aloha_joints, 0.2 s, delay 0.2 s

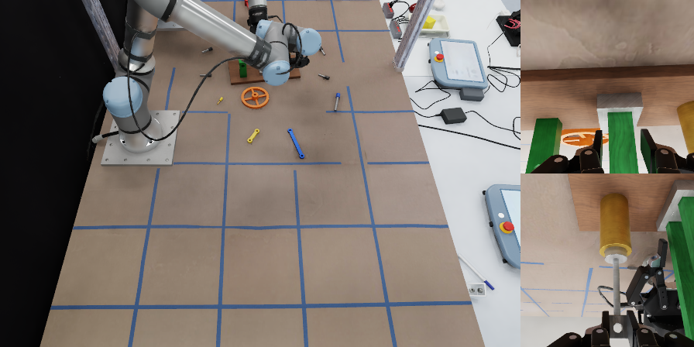R joints 90 -68 104 -113 -35 74, 541 -22 171, -12 83 -55, -99 -13 1, 20. L joints -95 -112 -132 -12 44 -107, 446 12 62, 11 -73 -67, 99 13 2, 38. Camera 426 -1138 1018, 0 51 -86, 100 -1 0
[-1.650, -1.962, -2.307, -0.204, 0.769, -1.870, 0.42, 1.572, -1.188, 1.815, -1.975, -0.610, 1.292, 0.22]

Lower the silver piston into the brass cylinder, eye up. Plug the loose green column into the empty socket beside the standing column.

[-1.650, -1.962, -2.307, -0.204, 0.769, -1.870, 0.43, 1.572, -1.127, 1.849, -2.070, -0.610, 1.291, 0.00]
